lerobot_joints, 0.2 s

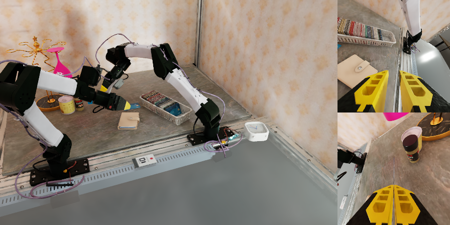R joints 31 147 139 -69 -52 -39, 383 84 105, -31 74 -60, 88 -1 -47, 1. L joints -38 68 33 -7 47 4, 141 18 138, -10 -88 -46, -90 -12 42, 21. Camera -795 183 694, 79 -29 -53, -35 -94 0
{"right_j1.pos": 31.1, "right_j2.pos": 147.5, "right_j3.pos": 138.7, "right_j4.pos": -69.4, "right_j5.pos": -52.4, "right_j6.pos": -39.3, "right_grip.pos": 1, "left_j1.pos": -38.0, "left_j2.pos": 67.6, "left_j3.pos": 33.1, "left_j4.pos": -7.1, "left_j5.pos": 46.8, "left_j6.pos": 4.4, "left_grip.pos": 23}

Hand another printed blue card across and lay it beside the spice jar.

{"right_j1.pos": 32.0, "right_j2.pos": 152.3, "right_j3.pos": 143.1, "right_j4.pos": -73.2, "right_j5.pos": -55.1, "right_j6.pos": -35.9, "right_grip.pos": 0, "left_j1.pos": -38.5, "left_j2.pos": 68.9, "left_j3.pos": 32.3, "left_j4.pos": -4.3, "left_j5.pos": 45.0, "left_j6.pos": 3.0, "left_grip.pos": 24}
